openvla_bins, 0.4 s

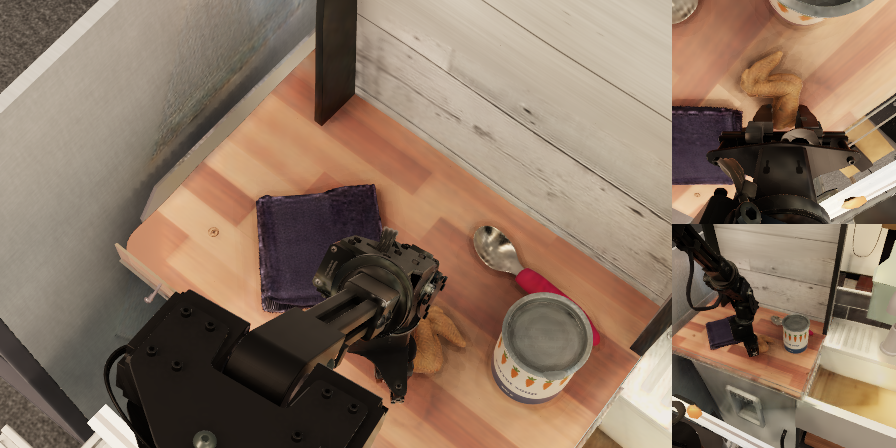R 41 100 821, -1 43 90, 9 90 -43, 23. Camera 808, 0 -42 -91

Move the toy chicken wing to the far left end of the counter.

124 121 109 128 128 128 54
